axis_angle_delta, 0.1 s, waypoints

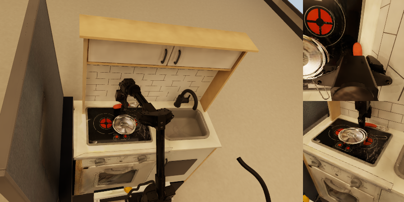R 437 51 44, 11 1 -99, 99 7 11, 56. Camera -193 255 847, 59 -32 -74, -22 -95 24

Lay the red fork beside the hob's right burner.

position: 0.1 -0.2 -2.3; rotation: -0.12 0.99 -0.09 0.4
